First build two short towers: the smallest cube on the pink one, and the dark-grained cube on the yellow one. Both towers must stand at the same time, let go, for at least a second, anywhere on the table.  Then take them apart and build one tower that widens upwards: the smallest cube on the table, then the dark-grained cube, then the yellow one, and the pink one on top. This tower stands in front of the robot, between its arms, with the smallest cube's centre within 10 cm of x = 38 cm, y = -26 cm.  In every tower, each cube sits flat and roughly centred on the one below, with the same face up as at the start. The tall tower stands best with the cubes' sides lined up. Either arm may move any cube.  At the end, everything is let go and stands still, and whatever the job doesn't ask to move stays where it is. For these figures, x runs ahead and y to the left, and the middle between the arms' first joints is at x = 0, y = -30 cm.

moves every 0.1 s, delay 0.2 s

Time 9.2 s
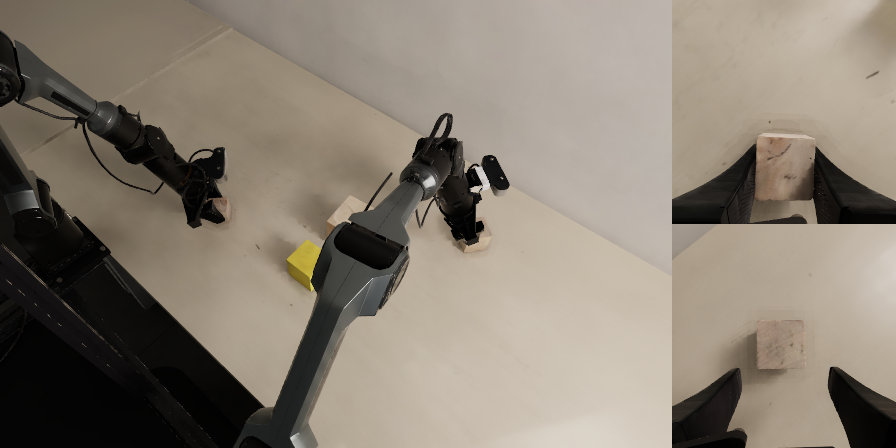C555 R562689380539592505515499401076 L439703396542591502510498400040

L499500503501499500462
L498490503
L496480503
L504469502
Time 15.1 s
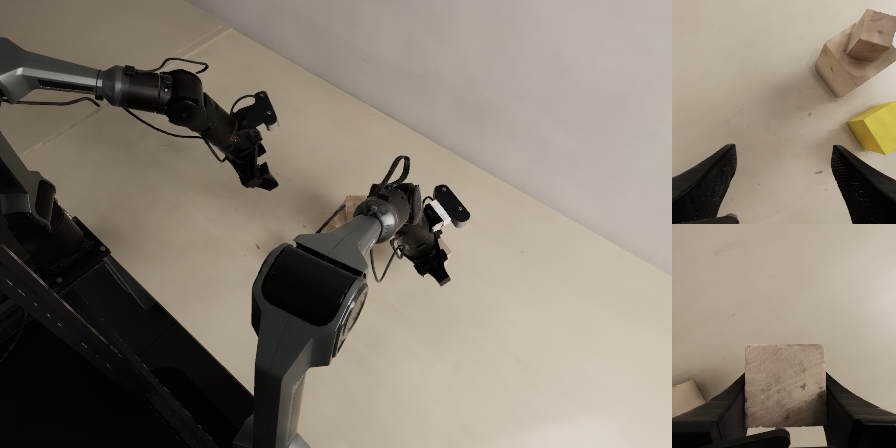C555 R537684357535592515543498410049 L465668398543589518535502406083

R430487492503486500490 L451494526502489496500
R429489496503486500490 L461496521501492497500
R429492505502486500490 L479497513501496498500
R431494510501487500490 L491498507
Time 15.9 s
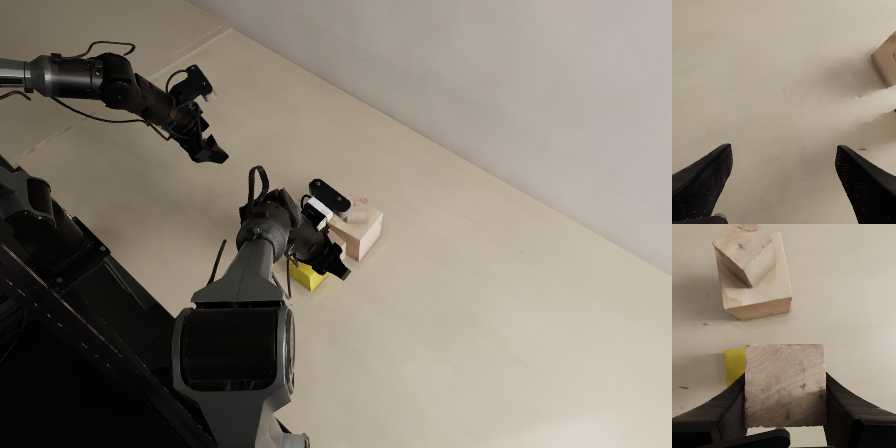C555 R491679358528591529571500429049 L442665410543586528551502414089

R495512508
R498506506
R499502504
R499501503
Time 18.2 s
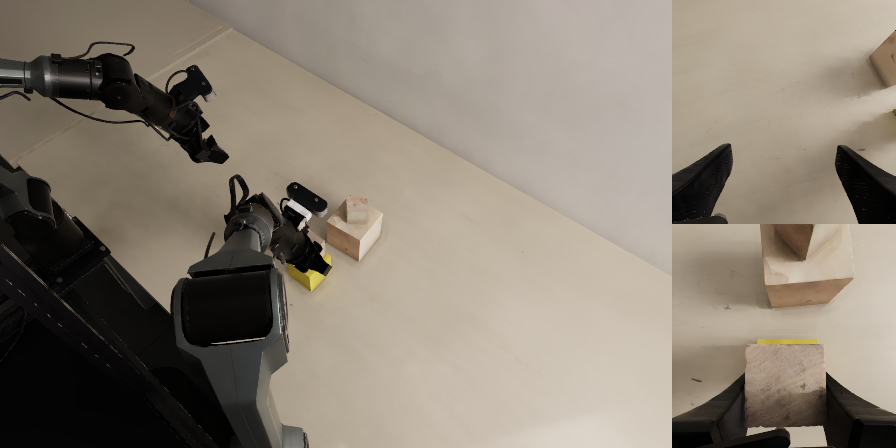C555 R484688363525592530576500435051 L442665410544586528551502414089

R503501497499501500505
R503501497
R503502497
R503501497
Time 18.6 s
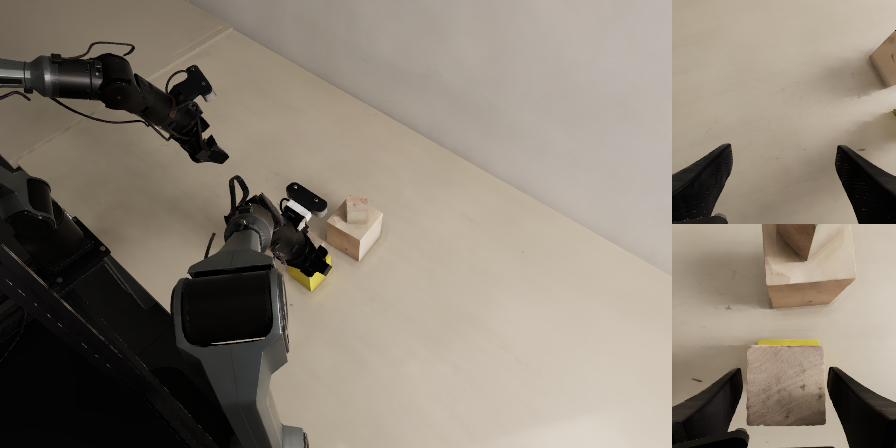C555 R484688363525592531576501435075 L442665410544586528551502414089

R500491494
R497481490
R493466485
R490454483500501500500
R492455484501500499500 L510501495500502500500
R497462486502500499500 L520501491500504500500
R512474480501499498506 L539500483499508501494
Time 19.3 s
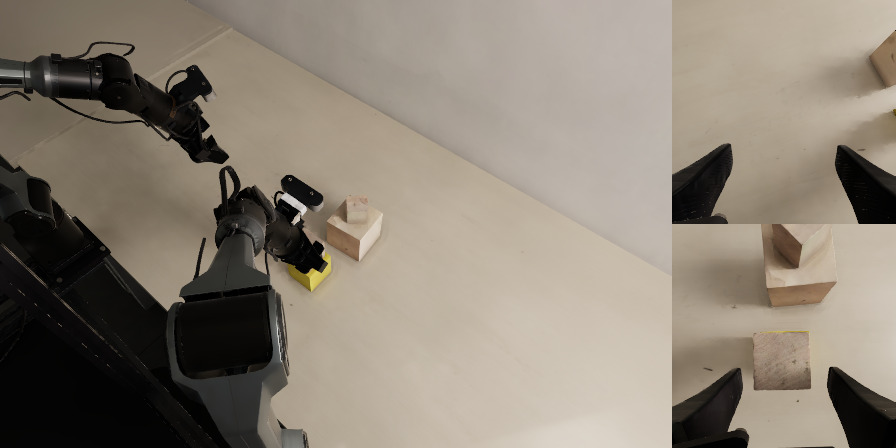C555 R483678360526591531576501435075 L442665410544586528551502414089

R525481475502499498506 L554500476499512502494
R540486465502499497509 L564500471499514503492
R551490458502499497507 L566502467499515504495
R553491457503498497509 L566504466498515505493
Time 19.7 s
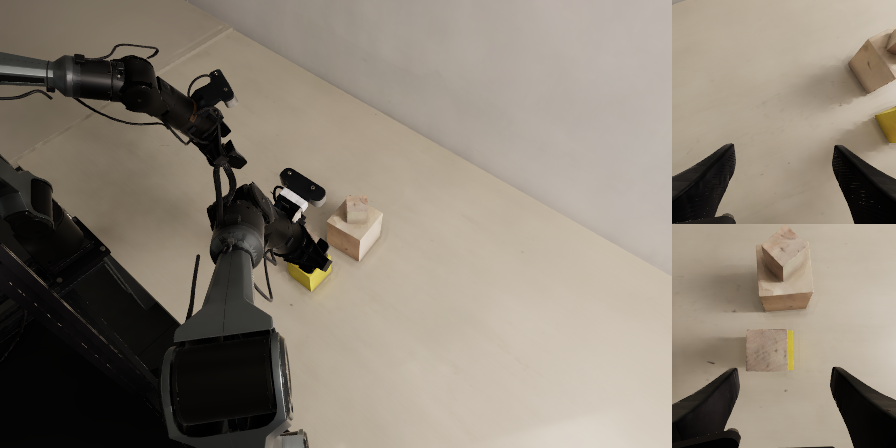C555 R487669354528590534576501435082 L455665405546586523543502410083

R550491459504497497506 L566504465498516506495
R539493467503497497500 L566505465498516506492
R530495475502497498500 L565505464499516506494
R516497486 L561507466499515506493
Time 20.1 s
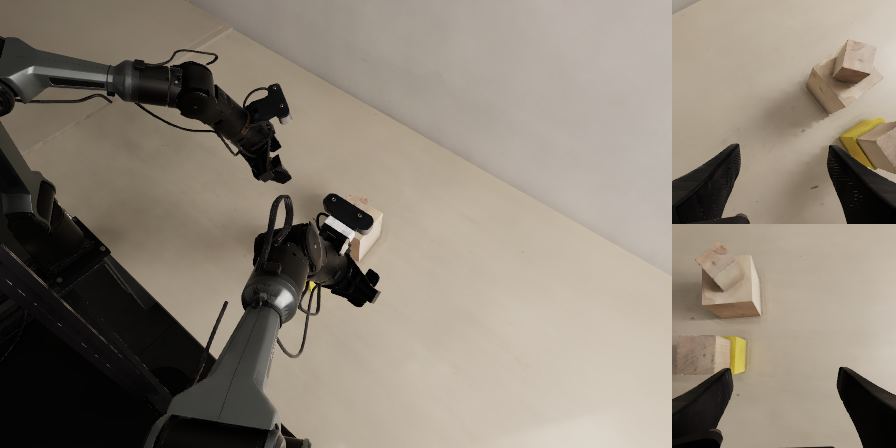C555 R504666341531588537577500436092 L477665395546587514527501404074

R506498493 L558509468499515506500
R500499498 L543514476499512505500
L529518482499509504500
L513515489499505503500
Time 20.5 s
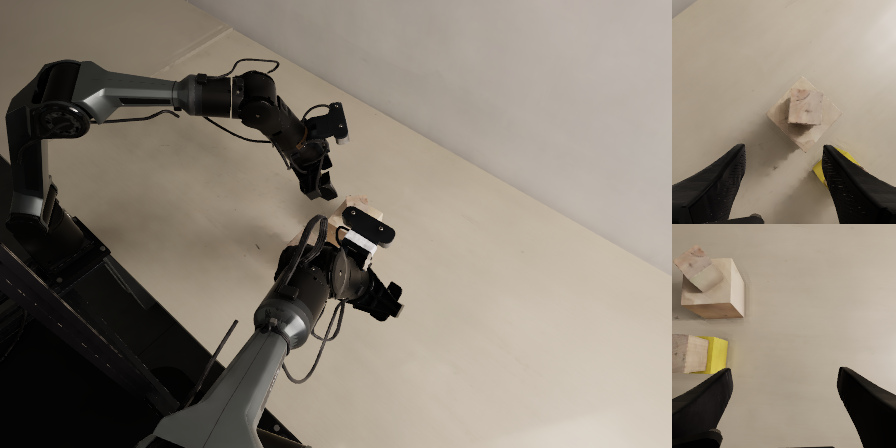C555 R510665336531587538578499438092 L499667386545589506511501401066

L505509493499503503500
L501504495
L500501495
L499501496
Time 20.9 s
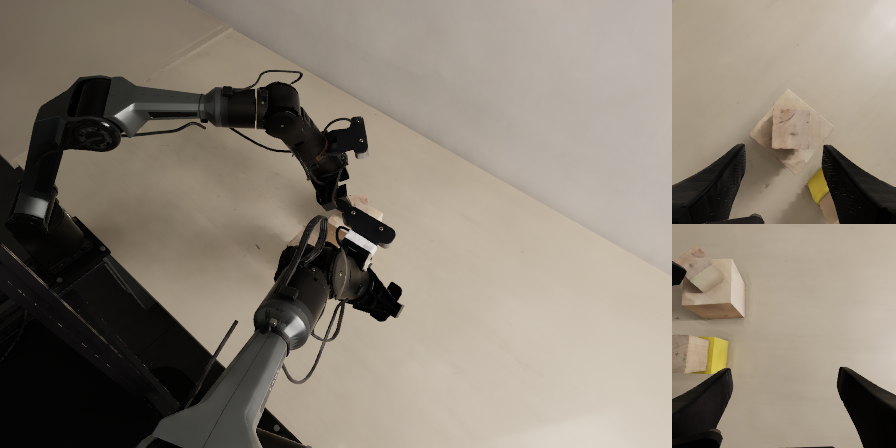C555 R510665336531587539578500438092 L504671383543590503506500400066

L499502496
L499503496
L499503496
L499503496
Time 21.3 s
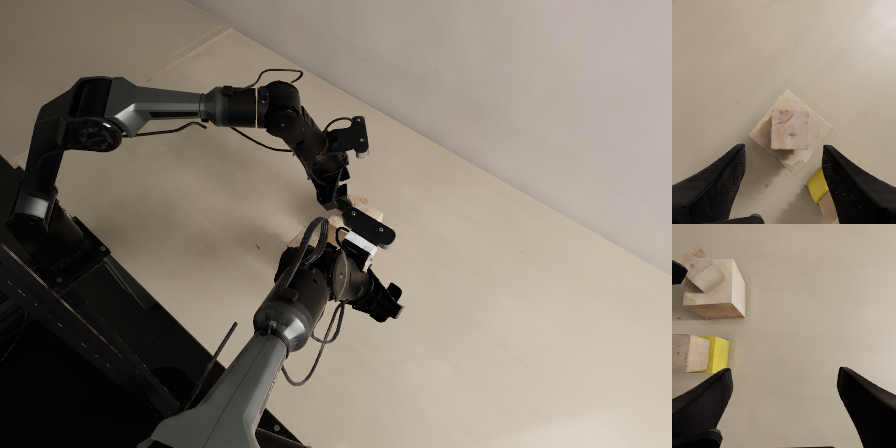C555 R509665336531587539578500438092 L504671383543590503506500400066

L499503496
L499502496
L499502496
L499501497
L500501498
L500501498
L500501498
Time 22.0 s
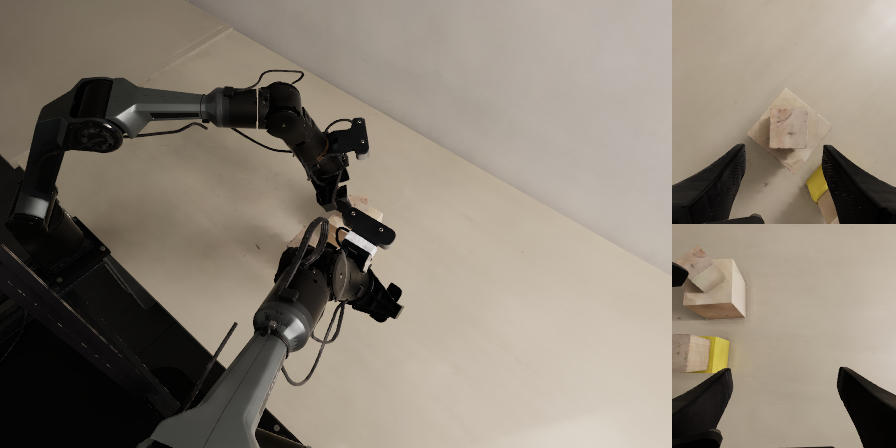C555 R509665336531587539578501438092 L504671383542591503506500400066

L500500498
L500500498
hold
L500500498
L500500498
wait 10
L505510500
L510519500
L515528500
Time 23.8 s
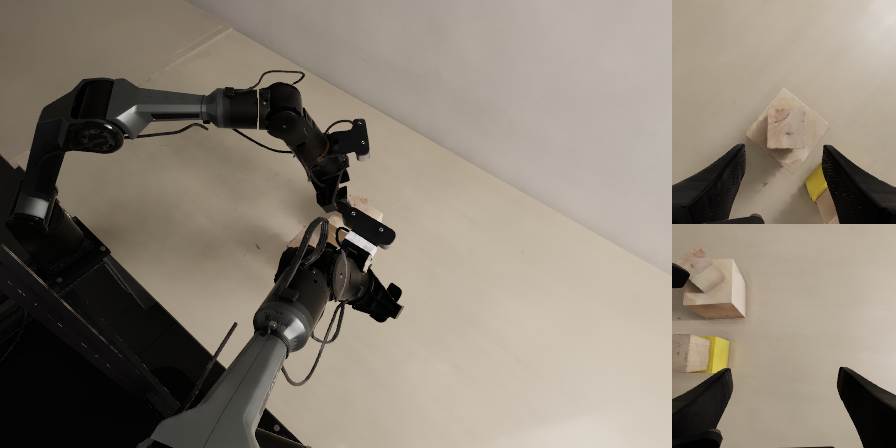C555 R509665336531587539578501438092 L504671382541591502505500400066

L518531500500500498500
L518525501
L516519501500500497500
L512508501501500497460
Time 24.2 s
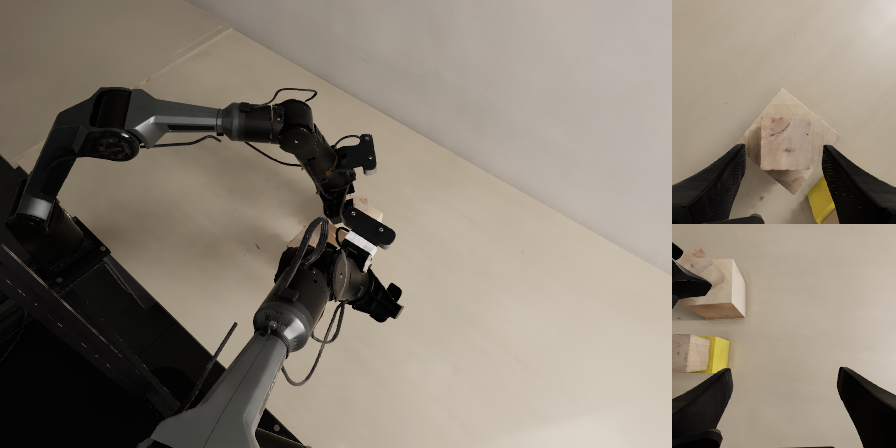C555 R509665336531587539578501438092 L507681382539592502505500400066

L508501500501500497460
L505497500500500497460
L504496501500500497463
L504496502501500497463
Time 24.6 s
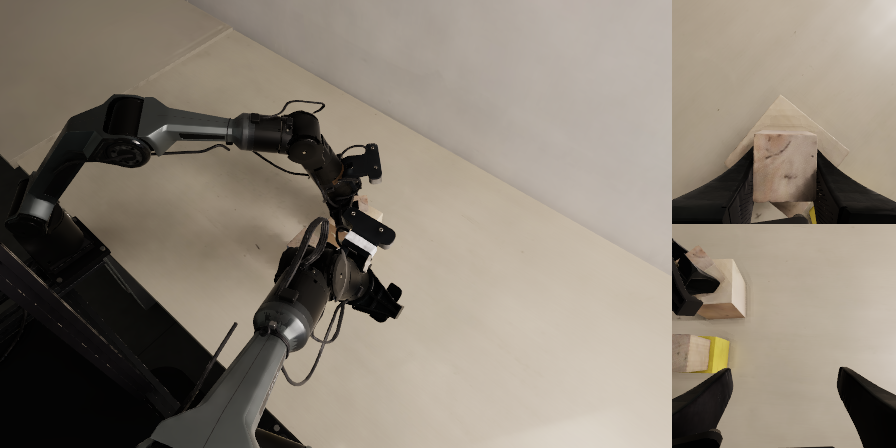C555 R509665336531587539578501438092 L509685382540592502505500400038

L504497502501500498463
L502486502
L500475502
L492470503
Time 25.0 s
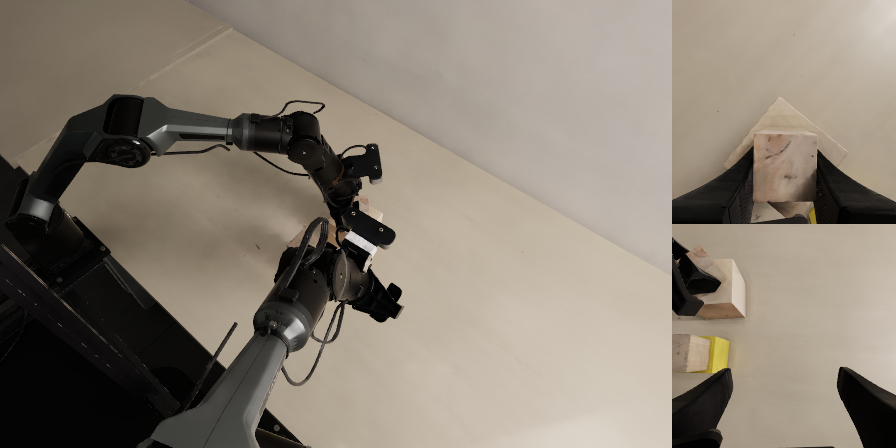C555 R509665336531587539578501438092 L510685382540591502505500400038

L485467505
L469477509
L455490513501499498490
L443506517501498498490
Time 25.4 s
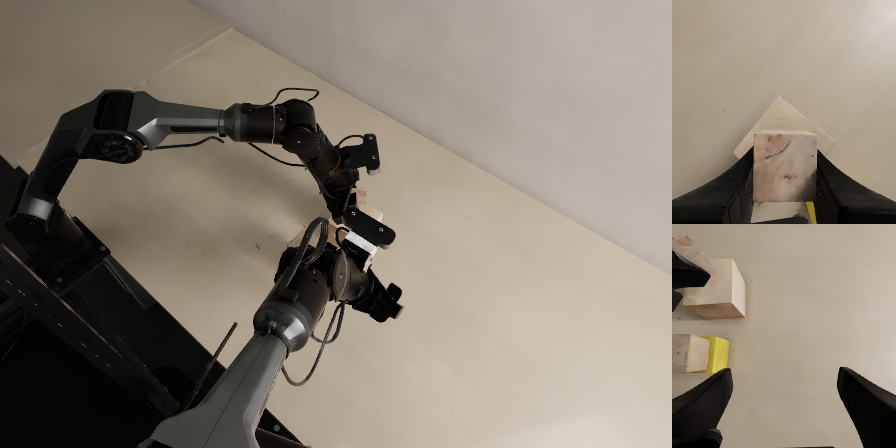C555 R509665336531587539578501438092 L507678381541591502504500400038

L440513521500497497490
R493501506500501501500 L438516522500497496490
R485502512499501502500 L438516521501498496490
R471504523496501503493 L442518519501498496490
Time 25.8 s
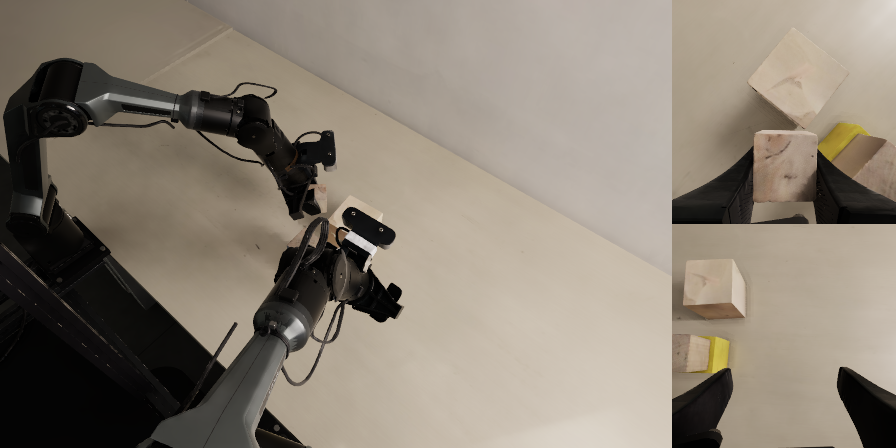C555 R509665336531587539578501438092 L487680385539592502505500400038

R462505531494502504493 L446520518501498496490
R453506537492502505490 L462526515501498496490
R450507539492503506493 L476531512502498496490
R453510537492503505492 L494530509502498496490
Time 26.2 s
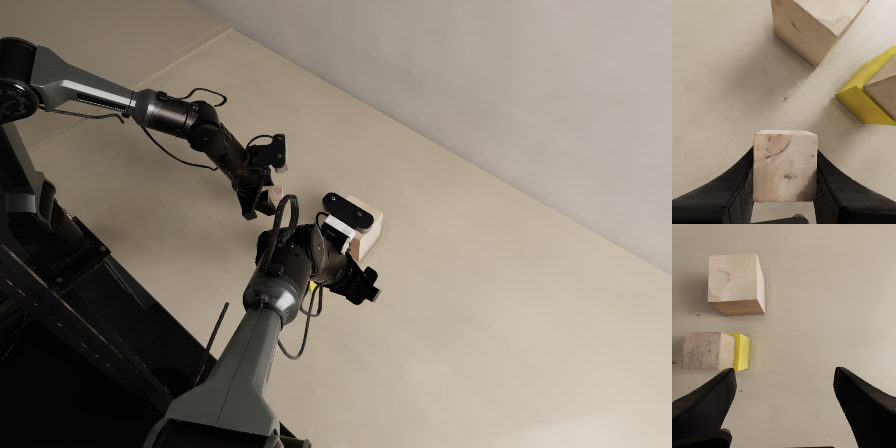C555 R500666344527589537578502438085 L466688389539592501506499400038

R457512534492503505500 L503529508502498497490
R471515525493503503500 L505520507
R483518517495502502500 L502511506
R492514508496502501500 L500503505
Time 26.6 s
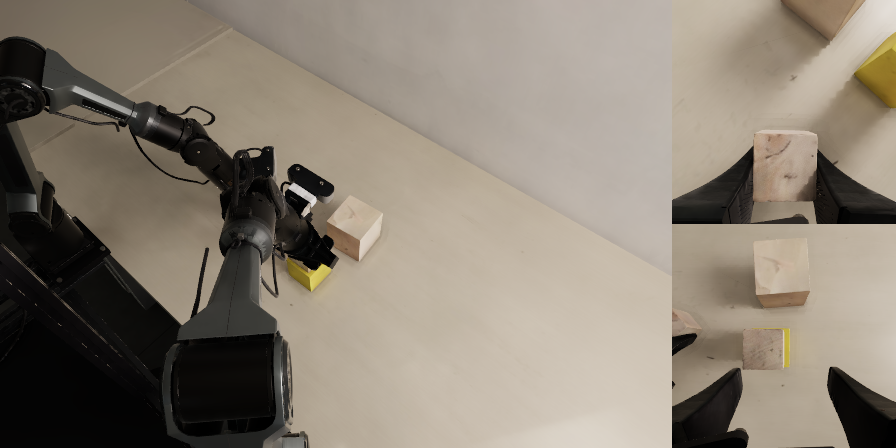C555 R485668356523593530577502436075 L463697391541591502506500400038

R497508504 L499501504
R497503503 L499502504
R498501502 L499501504
R498501502 L499501504
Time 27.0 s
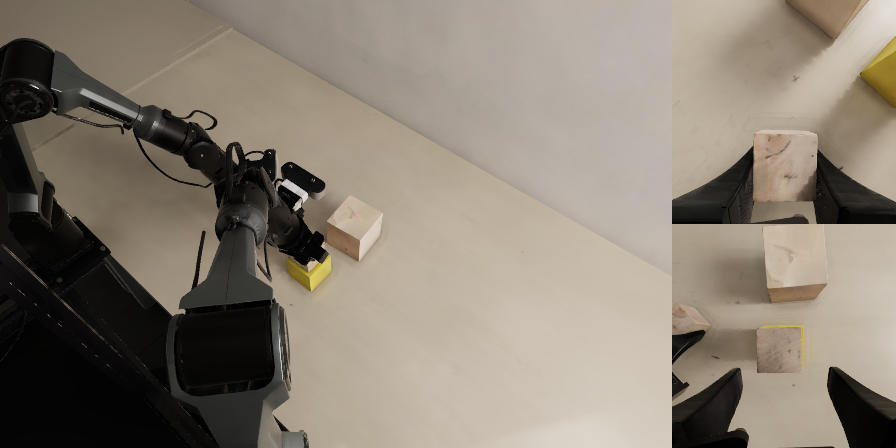C555 R482672359522594526576500435075 L464699391542591503506500400038

R498502502 L499501504
R498502501 L499502504
R498502501 L499502504
R498502501 L499501504
R498502501 L498501503
R498502501 L498502503
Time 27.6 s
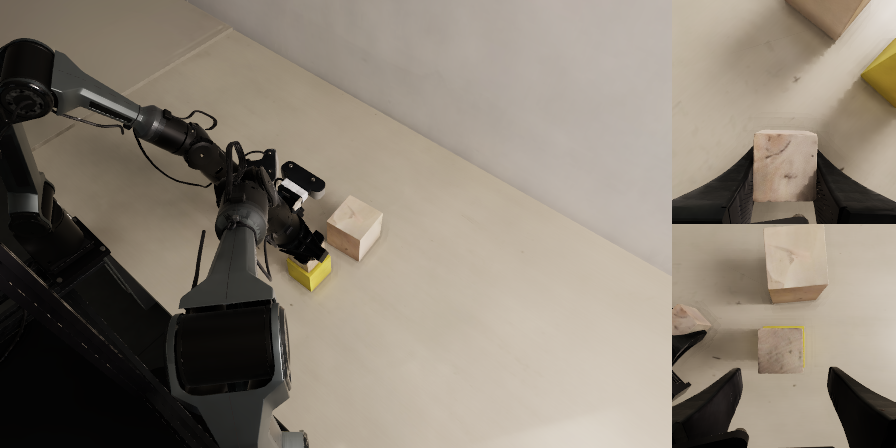C555 R482672359522594527576501435075 L464699391542591503507500400038

R498502501 L498502503
R498501501 L499501503
L499501503
L499501503
L499501503
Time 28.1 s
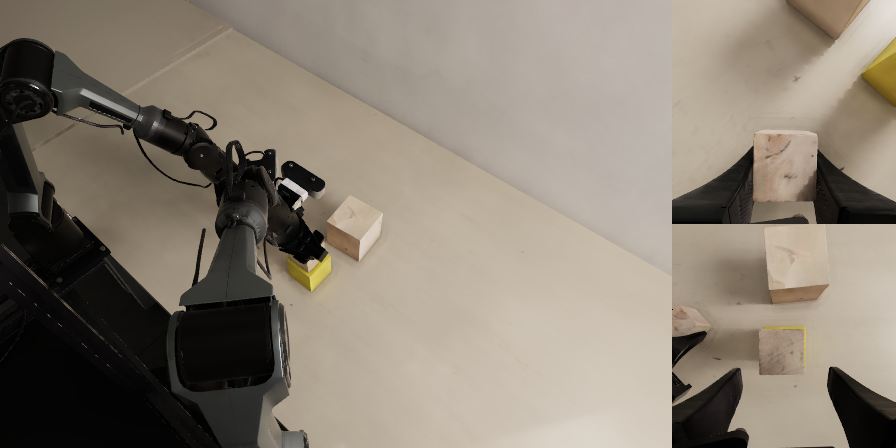C555 R482672360522594526576501435075 L464699391542591503507500400039

R500501498 L499501503
L499501503
L499501502
hold
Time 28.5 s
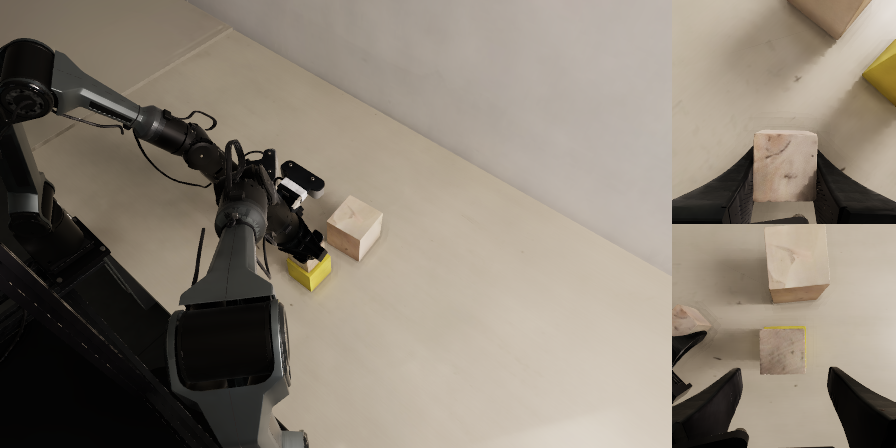C555 R482672360522594526576500435075 L464699392542591503507500400039

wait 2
R502512503 L499508501499499501490
R504523507 L498516502499499503490
R507533511 L498519501
R510538513 L499518501
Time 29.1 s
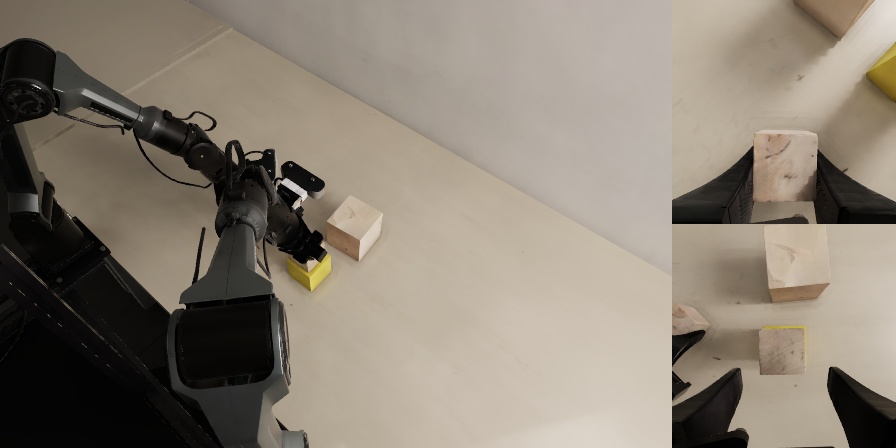C555 R482674360522594525576500435075 L464700392542591504508500400039

R511532512 L500510500
R510526510 L501504500
R507514507502499500460 L501501500500500500528
R505507504502499500460 L500501500500500500528
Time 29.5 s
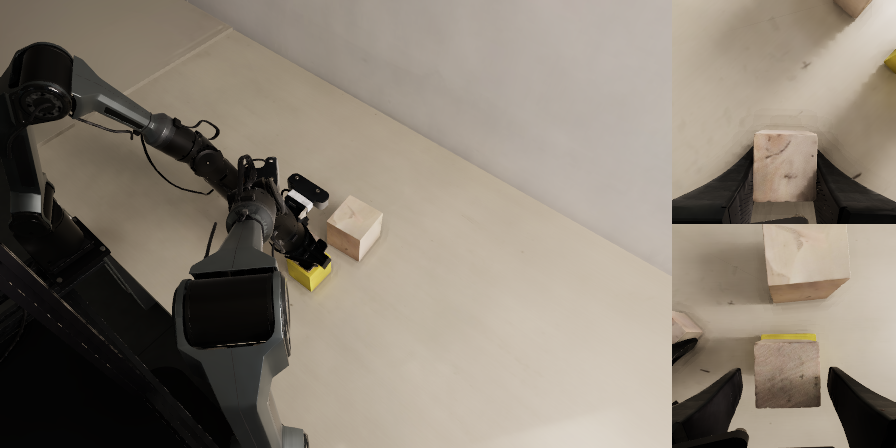C555 R484685363521595524576500434075 L463705392540592503509500400039

R504502502501499500460 L500500500500500500524
R503501501501500499460 L500500500500501500505
R503501501501500499460
R503501501501500499460
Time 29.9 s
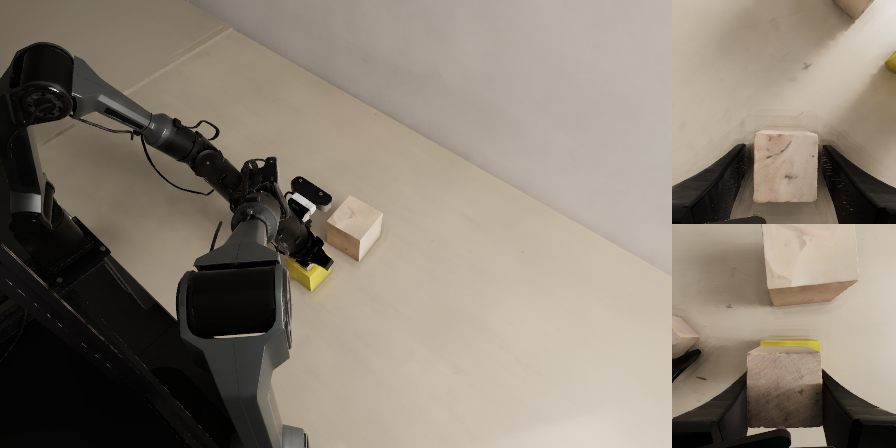C555 R484687364521594525576501434049 L463705393540592503509500400065

R503501500
R502495499 L495489498
R501489498 L490478498
R500481498 L479460500500495499500
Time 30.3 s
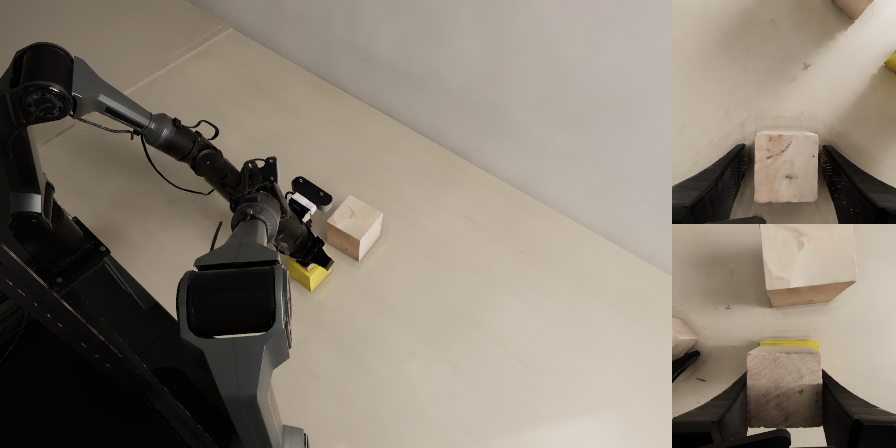C555 R485687364521594525575501434049 L463705393540591503508500400065

R500473500 L470448503501490497500
R496472506501495500490 L457446513501483496510
R492474511502490500490 L449449523502479495510
R486481518502485500490 L443456532502477495514
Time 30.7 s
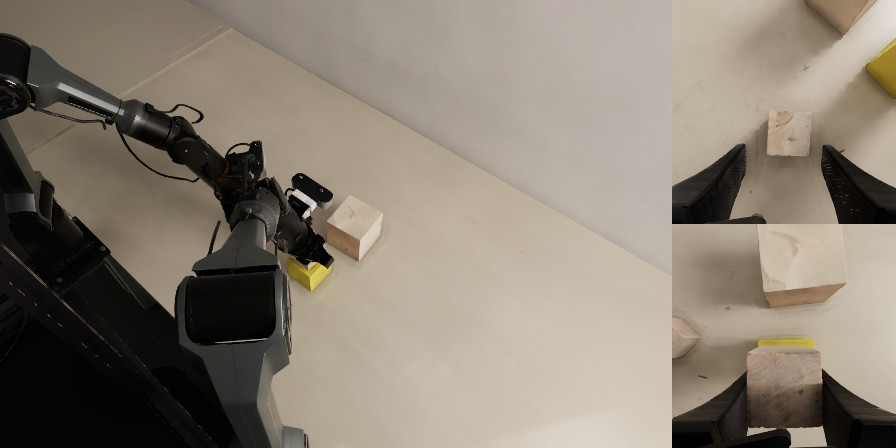C555 R485683364522594524575500434049 L457692393543590507515501401067

R481486523502481500490 L441461537502476495509
R478492526502479499490 L441464539502477495513
R477499527501478499490 L441465540503477495509
R477503528501478499490 L442466538503478495513
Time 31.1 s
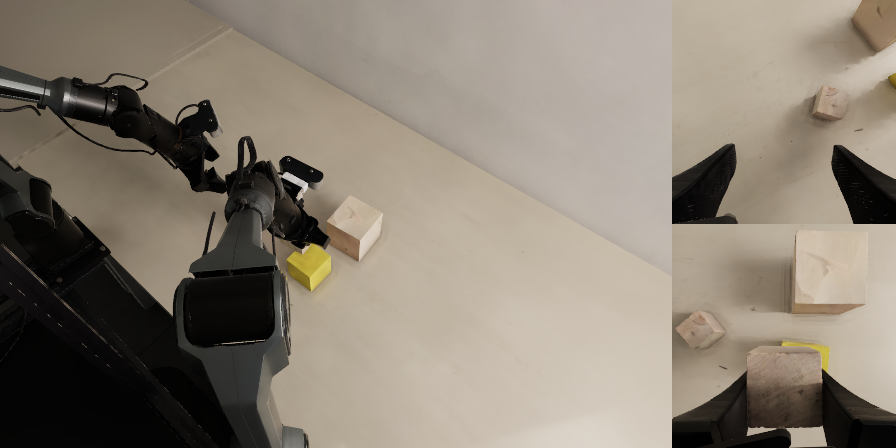C555 R481678369518594528584501445049 L440677404546586521539501408085

R476504530501478500490 L444467536503479495508
R476504531502478500490 L454474528502484496505
R476505531502478500490 L464479520501489498500
R476505530503477500490 L480488510500494499500
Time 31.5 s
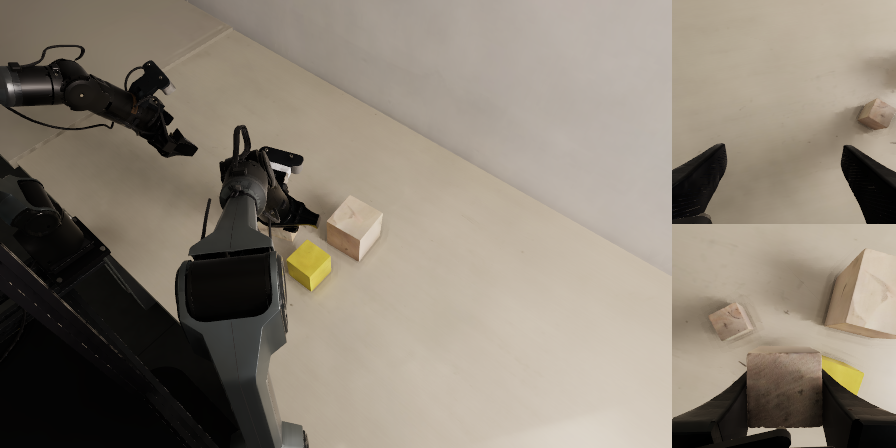C555 R474681376511595529594499466049 L423666418545582536562501422099

R477506531503477500490 L491493503
R479507529503478500490 L498495500
R481509528503480500490 L500495499
R486510522503484500490 L501496499
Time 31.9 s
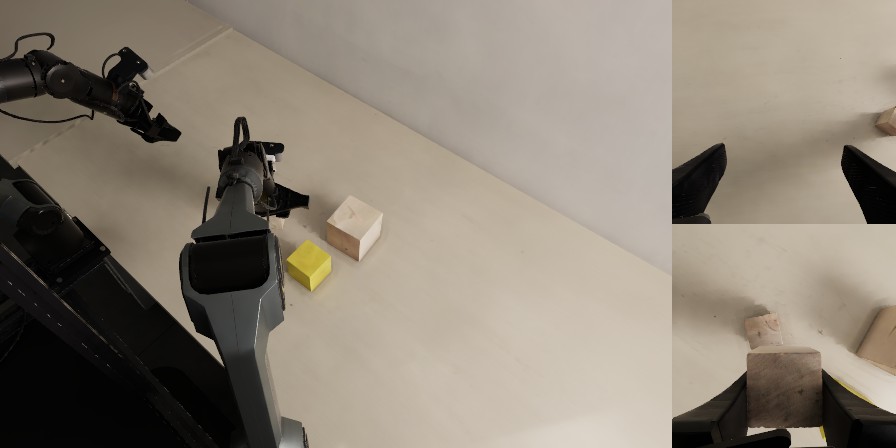C555 R466684385503595530599500489049 L416663422543581540568500427099

R491510518504489500490 L501496499
R495504512504494500490 L500496499
R498498509504497500490 L500496499
R499494508504498500490 L500496499
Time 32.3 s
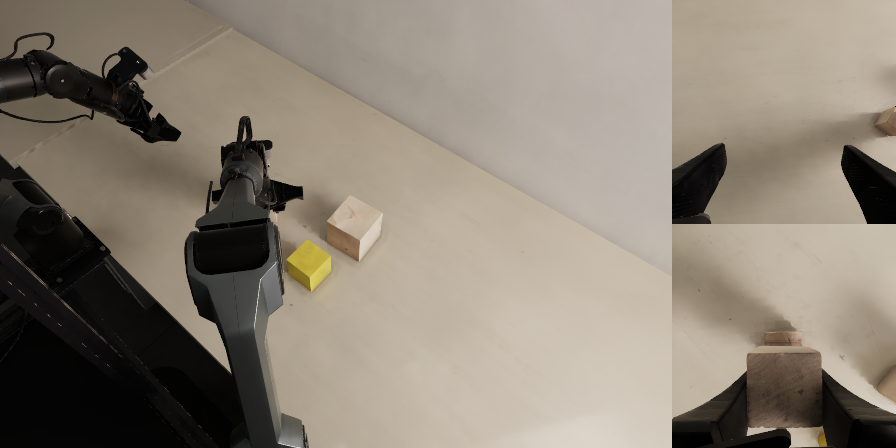C555 R463690390498596530600500505049 L416663422543581540568500427099

R499493507504498500490 L501496499
R499493507504498500490 L501496499
R499494507504499500490 L500496500
R499494507503499500490 L500496500
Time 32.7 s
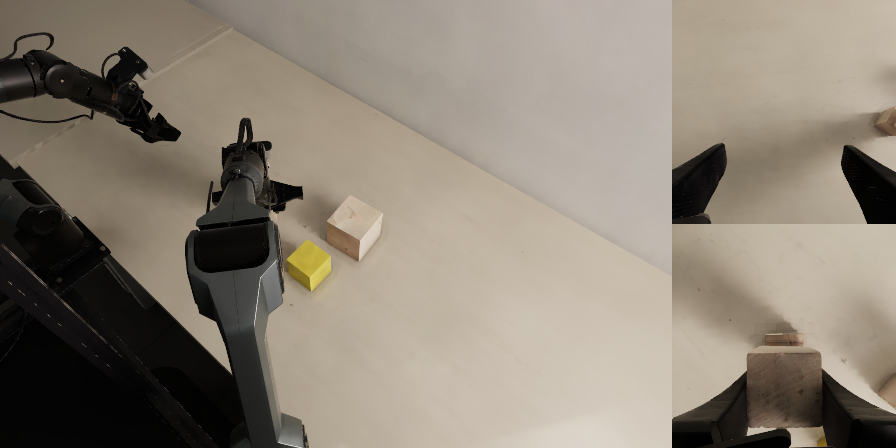C555 R462690390498595530600500506049 L416663422543581540568500427099

R499494507503499501490 L501497500
R499494506503499501490 L501497500
R500495505503499500490 L501497500
R499495505503499500490 L501497500
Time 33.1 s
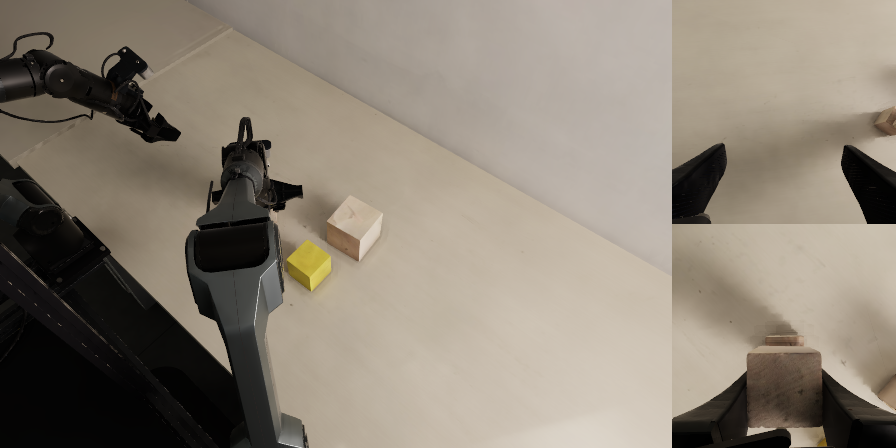C555 R462690390498595530600500507049 L416663422543581540568500427099

R500495505503499500490 L501497500
R500495505503499500490 L500497500
R500495505503499500490 L500497500
R499495505503499500490 L500497500
R499495505503499500490 L501497500
R500495505503499500490 L501497500
R500495505 L501497500
R500495505 L500497500
R500496510503498500490 L500497500
R501497515503496500490 L500497500
R500502514503497500490 L501497500
R501507510 L501498500
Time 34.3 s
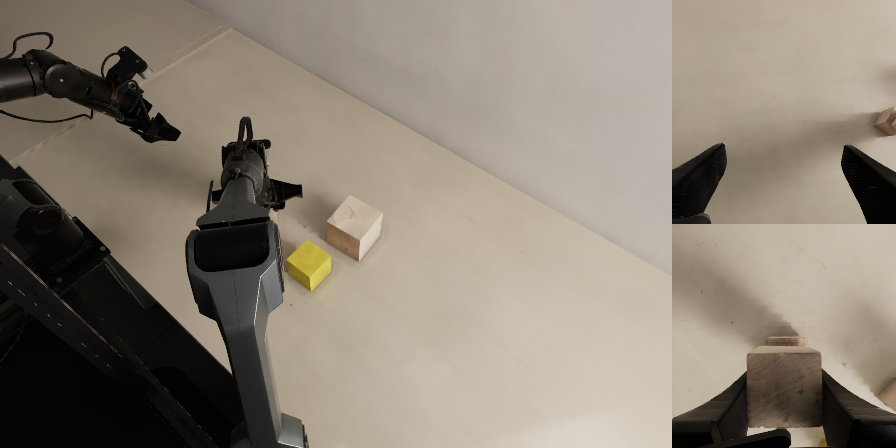C555 R462690391497595531600500508049 L416662422543581540568500427099

R502506505
R502503503501500500490
R503501502501500500527
R503500501500500500527
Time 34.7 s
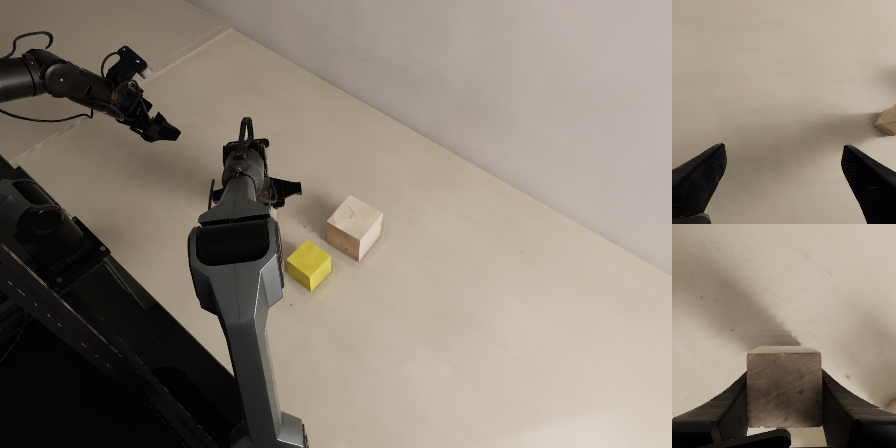C555 R461692394497595532599500510049 L416662422543581540568500427099

R503500502500500500523
R503500501500500500505
R503500501
R503500501
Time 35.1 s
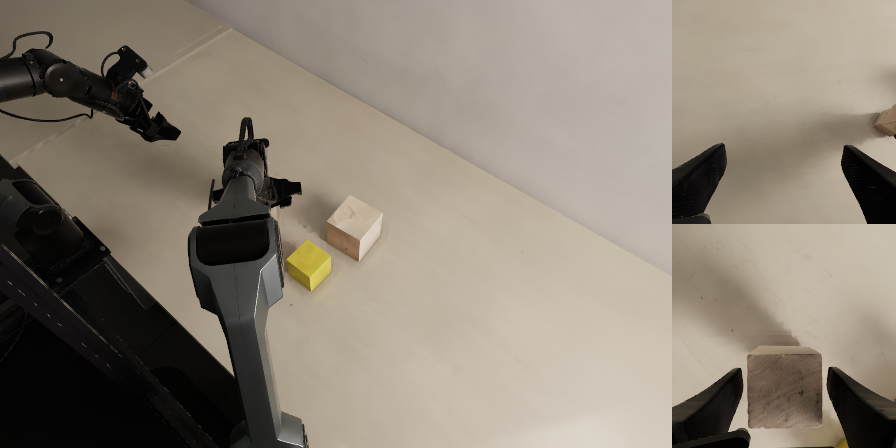C555 R461692394497595532599500511075 L416662422543581540568500427099

R503499501
R503488497
R504477492
R507460483501504500500
R510447476502508499500
R523450462503514499500 L508502492499500501500
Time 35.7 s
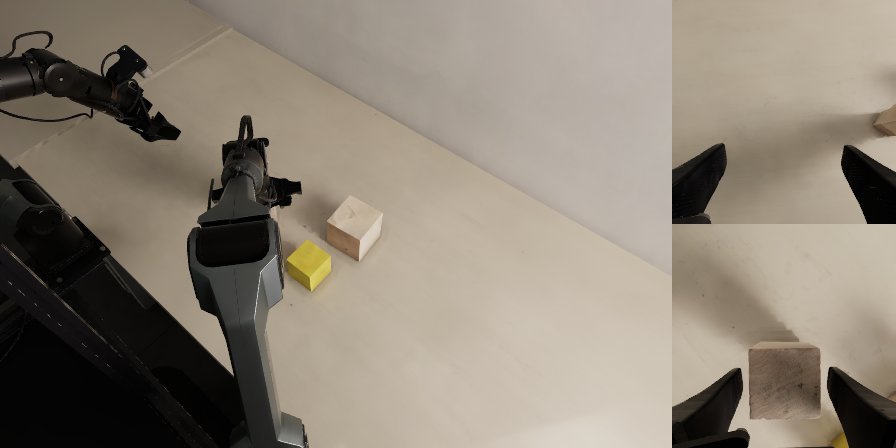C555 R462689392497595531599500510075 L416662422543581540568500427099

R533459451504519498500 L516504484
R544474442505521497507 L530509470496499502500
R551483440506523497507 L540514461495497503500
R555487441507523497507 L548517453494496504496
